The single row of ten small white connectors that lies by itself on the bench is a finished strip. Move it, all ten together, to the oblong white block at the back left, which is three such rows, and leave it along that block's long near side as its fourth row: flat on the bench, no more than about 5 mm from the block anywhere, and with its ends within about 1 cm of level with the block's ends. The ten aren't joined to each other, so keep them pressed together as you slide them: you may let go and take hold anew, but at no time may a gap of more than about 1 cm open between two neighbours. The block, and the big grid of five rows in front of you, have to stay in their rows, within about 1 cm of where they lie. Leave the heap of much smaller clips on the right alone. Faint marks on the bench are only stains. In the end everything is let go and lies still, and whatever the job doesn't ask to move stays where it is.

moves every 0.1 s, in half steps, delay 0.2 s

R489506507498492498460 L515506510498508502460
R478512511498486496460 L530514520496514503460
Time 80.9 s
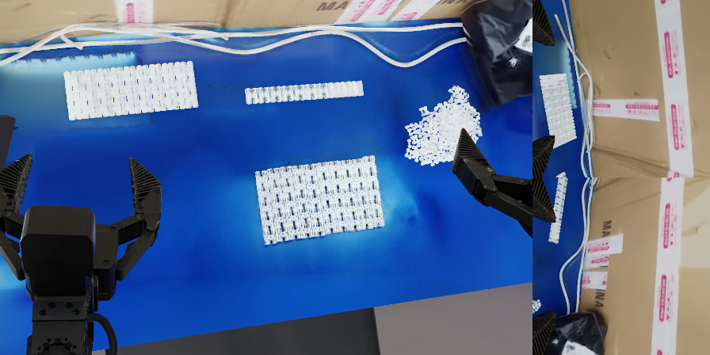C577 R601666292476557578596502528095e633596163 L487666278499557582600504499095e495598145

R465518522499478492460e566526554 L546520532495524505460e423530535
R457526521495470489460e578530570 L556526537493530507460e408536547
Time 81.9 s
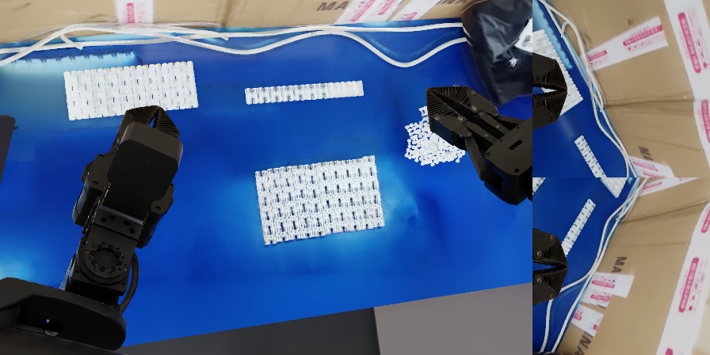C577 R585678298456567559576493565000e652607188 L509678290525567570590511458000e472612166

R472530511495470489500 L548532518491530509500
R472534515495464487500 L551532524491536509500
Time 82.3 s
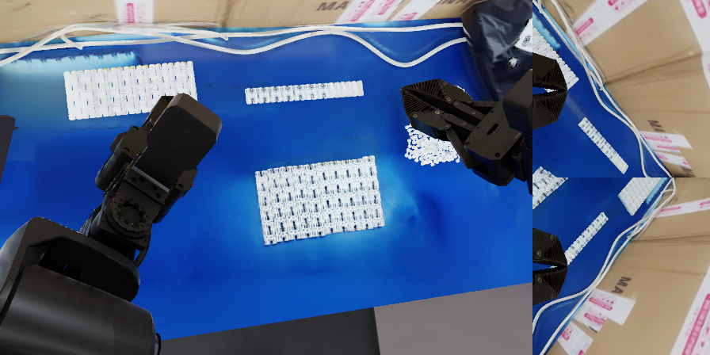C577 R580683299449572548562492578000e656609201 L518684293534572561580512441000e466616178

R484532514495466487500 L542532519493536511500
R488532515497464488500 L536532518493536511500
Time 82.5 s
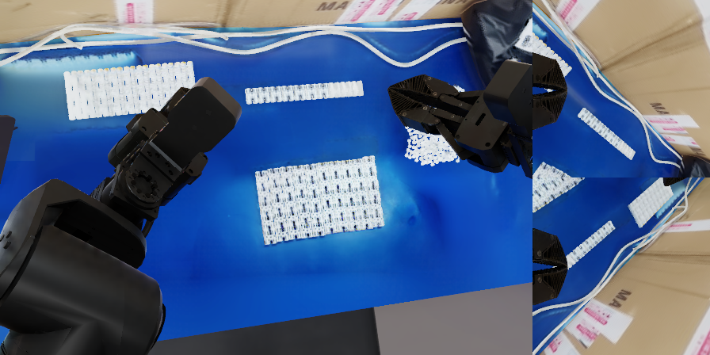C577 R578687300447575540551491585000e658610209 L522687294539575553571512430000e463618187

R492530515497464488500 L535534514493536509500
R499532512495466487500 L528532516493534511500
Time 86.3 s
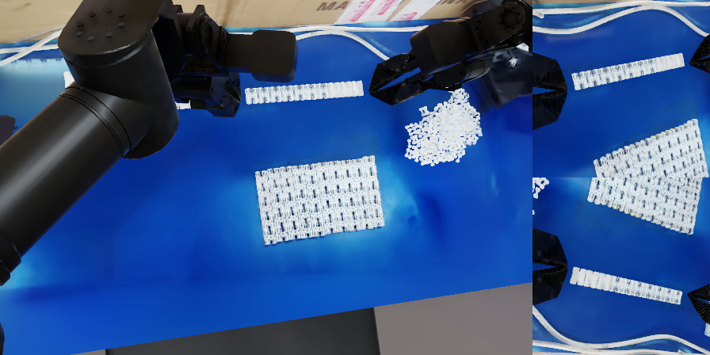C577 R583713306460591485465500594000e649610252 L533713300542591495490500401000e466615237

R510508499 L496504500
R510508499 L494504499
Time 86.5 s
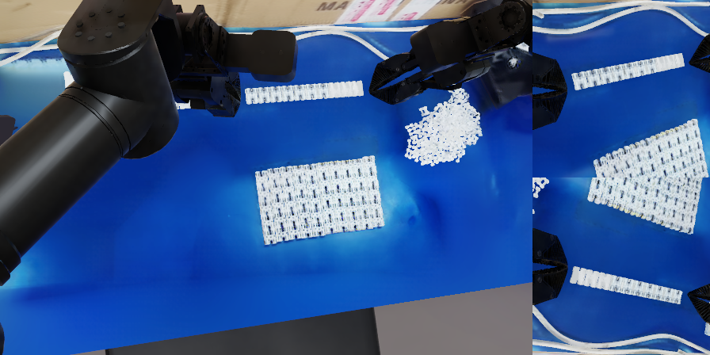C577 R583713306460591486466500594000e649610252 L533713300542591495490500401000e466615237

R508508499 L494504499
R508508499 L496504500
R510508499 L496504500
R510500499 L496498500
R508494499 L494494499
R504496498 L500496498
R496498500 L506498499
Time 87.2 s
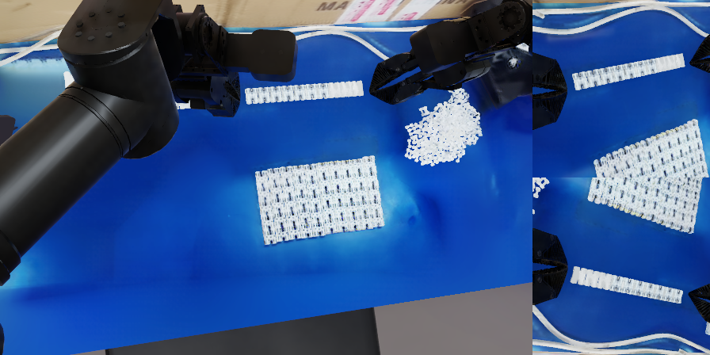C577 R584712306461591486466500594000e650610252 L533713300541591496490500400000e466615237

R494500497 L508500499
R490500497 L512500499
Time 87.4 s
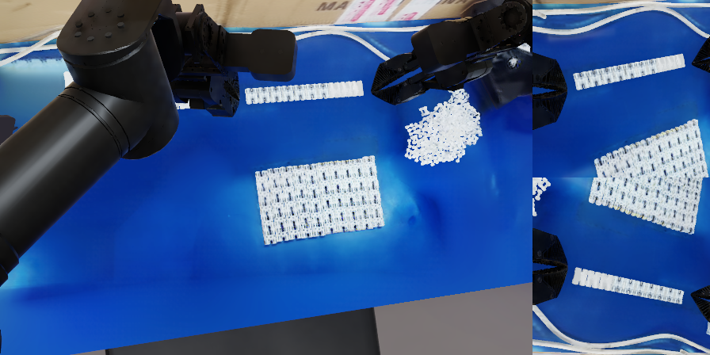C577 R584712306461591486466500594000e650610252 L533713300541591496490500400000e466615237

R490500497 L510500499
R490500497 L508500499
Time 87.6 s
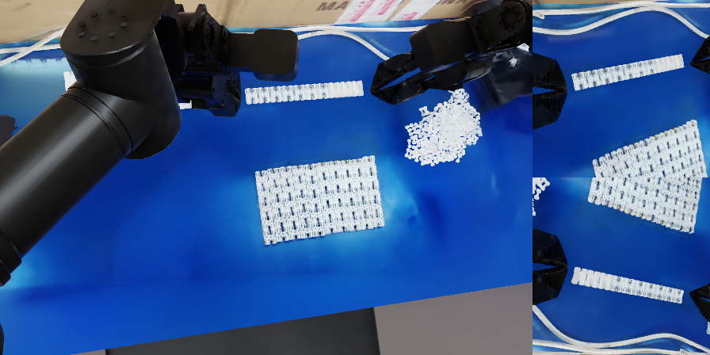C577 R583712306461591486467500594000e650610252 L534713300541591496490500400000e466616237

R494500497 L504500500
R498500496
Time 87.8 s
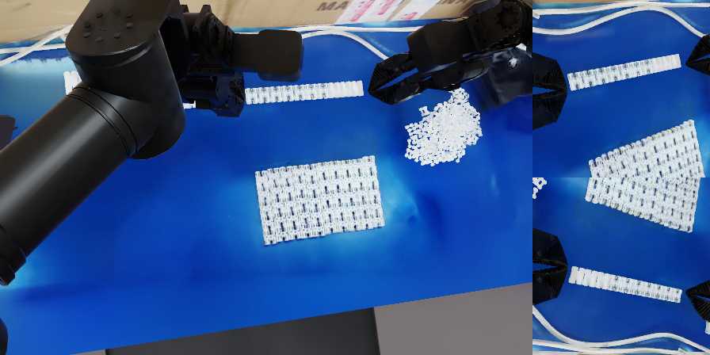C577 R582712306461591486467500594000e649610252 L535713300541591496490500400000e467616237

hold
hold
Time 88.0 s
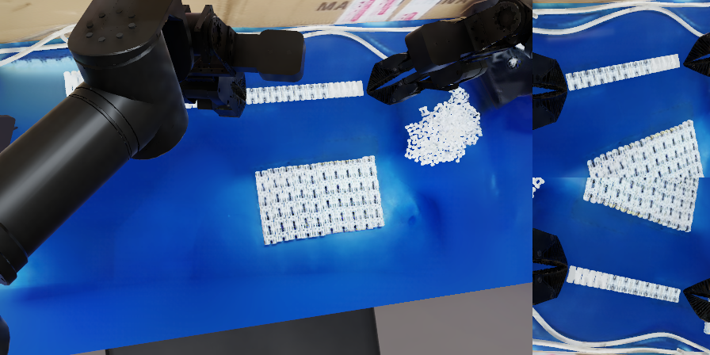C577 R582712306461591486466500594000e649610252 L535713300541591496490500400000e467616237

hold
hold
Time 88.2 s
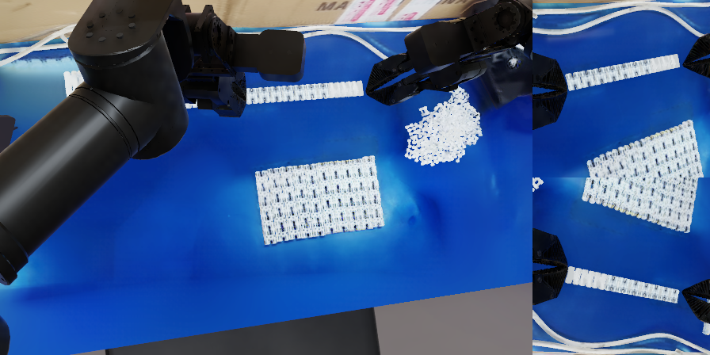C577 R582712306461591486466500594000e649610252 L535713300541591496490500400000e467616237

R498500500 L502500500
R496502500 L506500501
R492500499 L508500501
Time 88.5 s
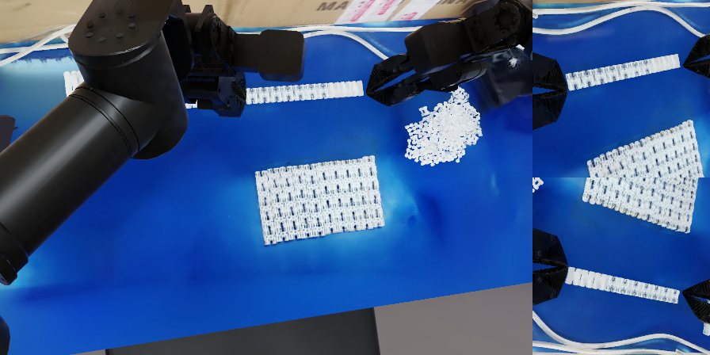C577 R582712305461591486467500594000e649610252 L535713300541591496490500400000e467616237

R490500499 L508500501
R490498499 L504500500
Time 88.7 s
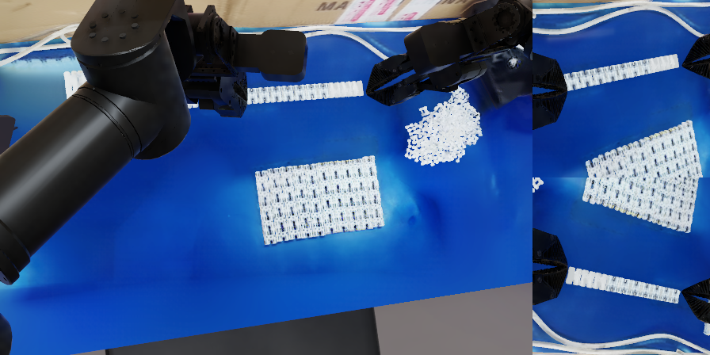C577 R582712305461591486467500594000e649610252 L536713300541591495490500400000e468616237

R492498499 L504500500
R494498499
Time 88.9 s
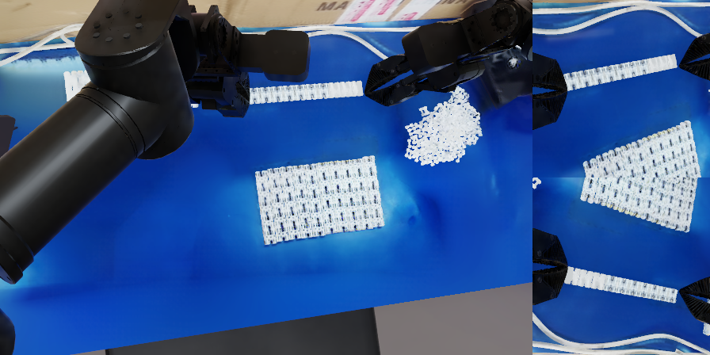C577 R581712305461591486467500594000e649610252 L536713300541591495490499400000e468616237

R494500499
R494500499
